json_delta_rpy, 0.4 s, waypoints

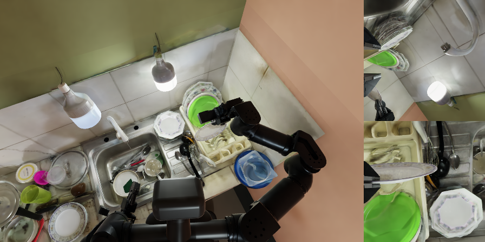R 479 -195 299, 18 19 -97, 94 27 23, 4. L 209 215 169, 93 -34 16, -31 -47 83, 35. Camera 15 -22 1194, 47 -1 -88, -5 -100 -2

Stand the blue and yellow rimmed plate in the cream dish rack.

{"right": {"position": {"x": 12.3, "y": -52.7, "z": -29.1}, "rotation": {"roll": -5.0, "pitch": -6.5, "yaw": 1.3}, "grip": 0.00}, "left": {"position": {"x": -39.0, "y": 51.3, "z": -4.2}, "rotation": {"roll": -4.9, "pitch": 6.1, "yaw": 4.1}, "grip": 0.34}}
